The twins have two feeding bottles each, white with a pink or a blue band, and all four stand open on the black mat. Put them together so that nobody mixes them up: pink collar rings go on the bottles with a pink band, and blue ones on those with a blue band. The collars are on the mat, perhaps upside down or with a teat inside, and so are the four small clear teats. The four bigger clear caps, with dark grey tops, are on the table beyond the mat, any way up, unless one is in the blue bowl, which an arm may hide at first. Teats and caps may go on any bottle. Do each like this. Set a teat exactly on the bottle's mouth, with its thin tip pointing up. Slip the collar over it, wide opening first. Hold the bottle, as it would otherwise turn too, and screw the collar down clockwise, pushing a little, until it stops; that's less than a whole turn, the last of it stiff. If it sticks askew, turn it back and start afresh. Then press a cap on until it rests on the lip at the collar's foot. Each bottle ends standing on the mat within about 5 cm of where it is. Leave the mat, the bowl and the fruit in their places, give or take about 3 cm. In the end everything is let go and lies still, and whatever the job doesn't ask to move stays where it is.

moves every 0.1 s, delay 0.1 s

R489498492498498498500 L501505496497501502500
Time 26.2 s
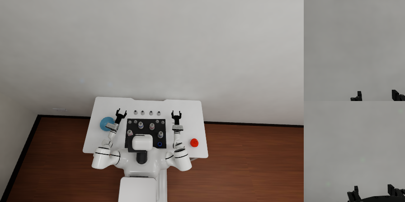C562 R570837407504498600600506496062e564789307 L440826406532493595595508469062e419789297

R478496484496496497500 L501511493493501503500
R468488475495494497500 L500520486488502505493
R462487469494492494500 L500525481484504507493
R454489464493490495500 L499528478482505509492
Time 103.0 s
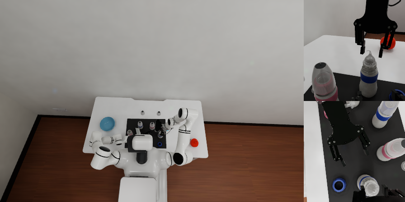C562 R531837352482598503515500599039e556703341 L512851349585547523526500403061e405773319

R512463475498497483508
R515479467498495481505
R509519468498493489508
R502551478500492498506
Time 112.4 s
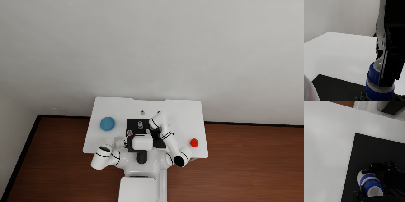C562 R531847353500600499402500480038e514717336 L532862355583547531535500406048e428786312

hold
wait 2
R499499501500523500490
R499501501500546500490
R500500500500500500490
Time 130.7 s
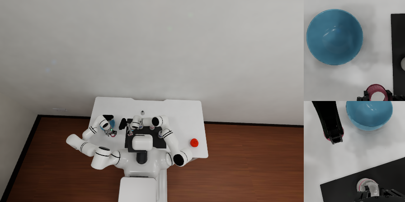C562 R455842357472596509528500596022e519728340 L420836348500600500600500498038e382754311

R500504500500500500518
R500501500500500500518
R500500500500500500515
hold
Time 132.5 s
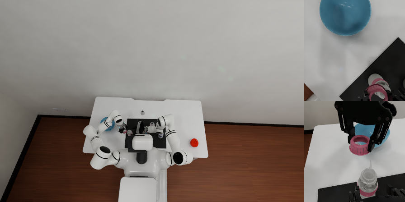C562 R463849358425565511515501599058e531741344 L448830355500600500567500575038e404763330

R510517493502499516500 L520496505500486500490e515493514
R508514492501499511500 L515497503500491500490
R502505496500499506500 L508499501500496500490
R501503497 L503500500
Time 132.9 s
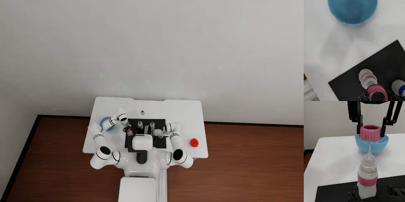C562 R467855356413548512513500599061e543762339 L455829357500600500551500586038e411762335

hold
hold
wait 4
R491505500 L501510500
R481511501 L500520500
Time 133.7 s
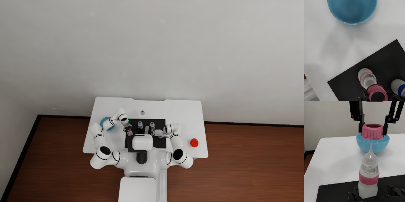C562 R466855356412547512513500599061e543764338 L455829358500600500551499586038e411762335

R476515500 L500525499
R475515499 L499525499
R479512498 L500520499
R484509498 L500515499
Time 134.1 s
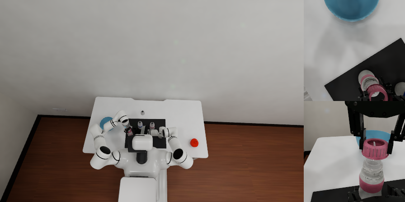C562 R457860358412547512513500599061e539771333 L455838358500600500551499586038e411766332

R493506499500500500460 L500508500
R498503499500500500460 L500503500
R500501499500500500460
R500501500500500500460
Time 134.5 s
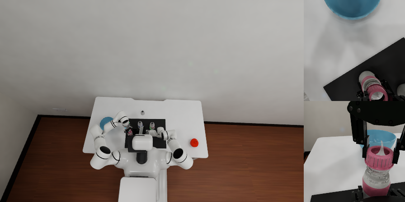C562 R454862357412546511513500599047e537774329 L455841358500600500551500586038e411767331

R500501500500500500460
R501501499500500499460
R501502499
R501503501
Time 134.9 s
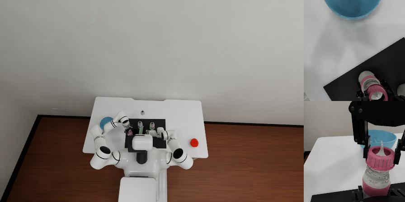C562 R454862357412546511513500599047e537774329 L455841357500600500551500586038e411767331

R501503501
R501503501
R501503501
R501503501
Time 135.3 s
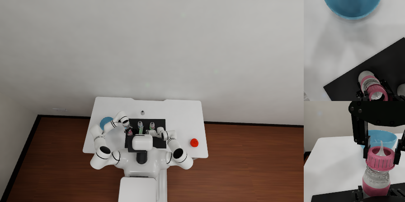C562 R454862357412546511513500599047e537775329 L455841358500600500551500586038e411767331

R502503501
R502503501
R502503501
R502503501
R502503501 L499502499500502500490
R502503501 L498505499500503500490
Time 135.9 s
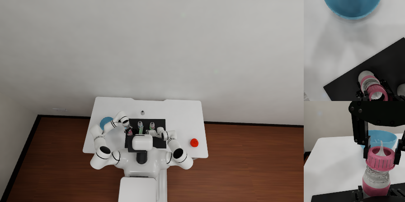C562 R454862357412546511513500599047e537775329 L456841358500600500552500586038e411767331

R502503501 L498506499500509500490
R502503501 L498506500500515500490
R502503501 L498505500500532500490
R502503501 L498504500500547501490
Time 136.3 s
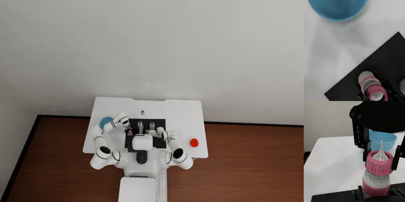C562 R454862357412546511513500599047e537775329 L455843357501600500569499572038e410766331

R502503501 L499500502500551500490
R502503501 L501497500500551500490
R502503501 L499499501501550500490
R502503501 L500502500500552500490
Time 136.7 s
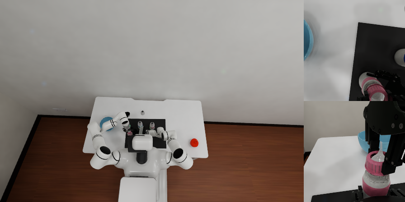C562 R454862357412546511513500599047e537775329 L456844357500600500600500503038e408760334

R502503501 L499503500500551500490
R502503501 L500502501500551500490
R502503501 L501501499500551500490
R502503501 L501501500500550500490
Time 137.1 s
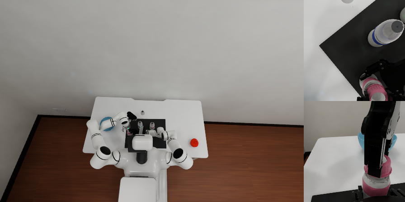C562 R454862357412546511513500599047e537775329 L455845357500600500572500431038e406755337

R502503501 L500502500500551500490
R502503501 L500502500500551499490
R502503501 L500502499500550499490
R502503501 L500502499500550500490
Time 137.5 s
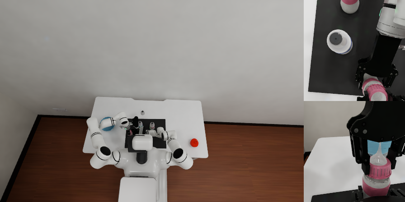C562 R454862357412546511513500599047e537775329 L456846357501600500501500400038e406751339

R502503501 L500502500500551500490
R502503501 L499502500500552500490
R502503501 L499501500501551500490
R502503501 L499500501501550500490
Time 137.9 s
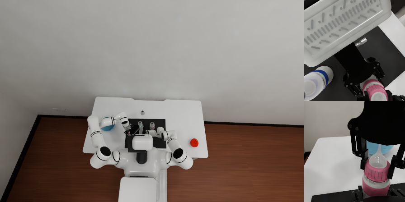C562 R454862357412546511513500599047e537775329 L456847356501600500429500429038e407747341

R502502501 L499499501500550500490
R502502501 L499499501500550500490
R502503500 L499501501500551500490
R502503500 L499502501500551500490
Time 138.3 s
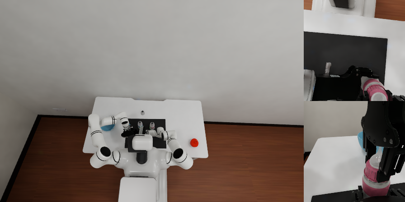C562 R454862357412546511513501599047e537775329 L455847356500600500400500500038e408744342

R502503501 L499502501501551500490
R502503501 L500500500500500500490
R502503500 L500500500500500500490
R502503500 L499500500500514500490
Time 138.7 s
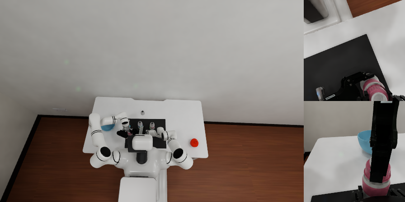C562 R454862357412546511513500599047e537775329 L455847357500600500408500540038e409743343

R502502500 L500500499500505500490
R502502500
R502503499
R502503500
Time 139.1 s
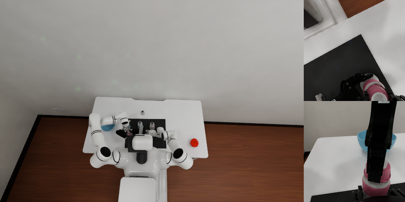C562 R454862357412546511513500599047e537775329 L455848357500600500412500547038e409743343

R501502500
R502502500
R502502500
R501502500
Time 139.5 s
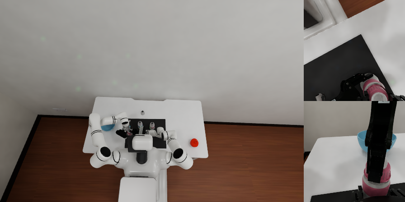C562 R454862357412546511513500599047e537775329 L455848357500600500412500547038e409742343

R501502500
R502502500 L499500500500523500490
R502502500 L499502500500546500490
R502502500 L500500500500500500490
R501502500 L500500500500500500490
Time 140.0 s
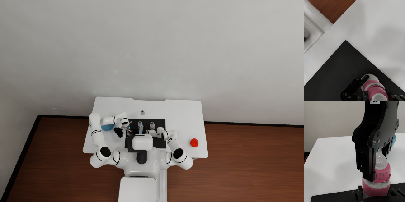C562 R454862357412546512513500599047e537775329 L455848356500600500428500569038e410741344

R502503500 L499500500500516500490
R502503500 L500500500500505500490
R502502500
R502502500
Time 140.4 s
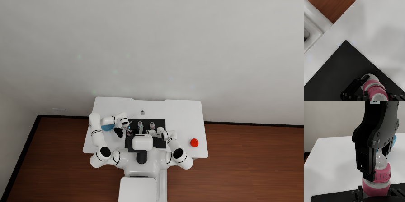C562 R454862357412546511513500599047e537775329 L455848356500600500432500574038e409742344

R502503500
R502503500
R502502500
R502502500
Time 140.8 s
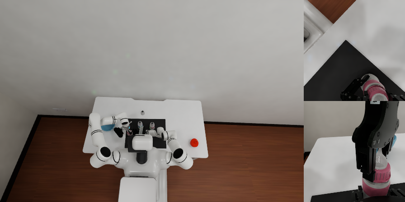C562 R454862357412546511513500599047e537775329 L455848356500600500432500574038e410742344

R501503500
R501503500
R502502500
R502502500
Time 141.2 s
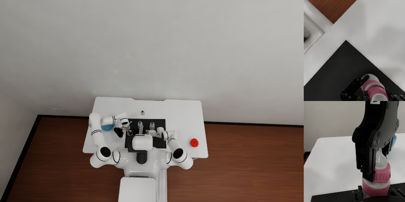C562 R454862357412546511513500599047e537775329 L455848356500600500432500574038e410742344

R502503500
R502503500
R502502500
R502502500
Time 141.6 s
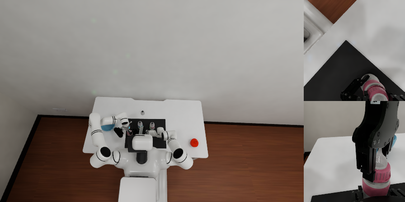C562 R454862357412546511513500599047e537775329 L455848356500600500432500574038e410742344

R502502500
R502503500
R501503500
R501502500 L500500501500500500515
